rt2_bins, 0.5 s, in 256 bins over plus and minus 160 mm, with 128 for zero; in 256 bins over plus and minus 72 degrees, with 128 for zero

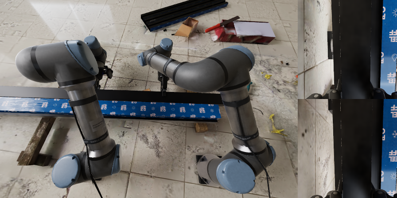R 389 -71 112, -100 1 -4, -4 -1 100, 36. L 388 358 119, -100 0 -4, -4 -2 100, 36. Camera 72 11 774, 41 1 -91, 3 -100 0

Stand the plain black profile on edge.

0 137 128 134 128 75 127 254 137 128 134 128 76 127 255
